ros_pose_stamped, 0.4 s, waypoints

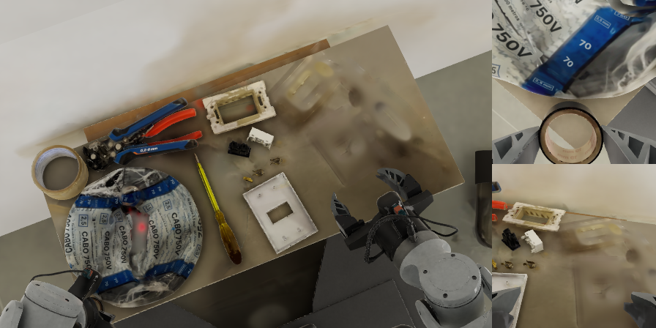R 261 -213 140, 81 11 -58, 15 -99 3, 79. L 246 272 44, 7 -8 -99, -73 -68 0, 40. Camera 119 40 1276, 21 -8 -97, -36 -93 0
right_pose: {position: {x: 0.2607, y: -0.2135, z: 0.1398}, orientation: {x: -0.886, y: -0.073, z: -0.457, w: 0.022}}
right_gripper: {position: 0.0788}
left_pose: {position: {x: 0.2456, y: 0.2717, z: 0.0442}, orientation: {x: 0.915, y: -0.400, z: 0.051, w: 0.024}}
left_gripper: {position: 0.0403}

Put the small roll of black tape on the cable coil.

left_pose: {position: {x: 0.2466, y: 0.2711, z: 0.0760}, orientation: {x: 0.914, y: -0.400, z: 0.053, w: 0.025}}
left_gripper: {position: 0.0001}
